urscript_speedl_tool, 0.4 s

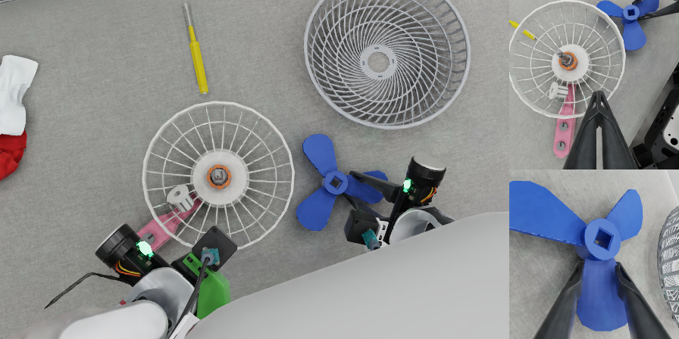R 128 777 138, -59 57 57, 23 -55 80, 27. L -42 651 52, 39 73 56, 73 13 -67, 0. Camera 797, 0 98 20, 100 0 0

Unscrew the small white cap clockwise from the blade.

speedl(in_tool([-0.005, -0.005, 0.007, 0.00, 0.00, 0.00]), a=5) # right
rq_move(255) # right
speedl(in_tool([0.000, 0.000, 0.000, 0.00, 0.00, 0.00]), a=5) # left
rq_move(255) # left
